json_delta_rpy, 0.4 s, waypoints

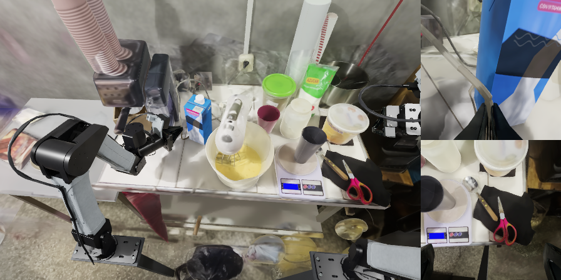R 271 -408 314, 46 -1 -89, -3 -100 0, 98. L 420 193 98, 73 -65 -19, -64 -76 14, 6. Camera -84 -2 732, 58 9 -81, 8 -100 -5

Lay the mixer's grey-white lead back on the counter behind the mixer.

{"right": {"position": {"x": 0.1, "y": 0.0, "z": 0.2}}, "left": {"position": {"x": -3.8, "y": -2.3, "z": -20.0}, "rotation": {"roll": -2.8, "pitch": 4.0, "yaw": -0.8}, "grip": 0.00}}
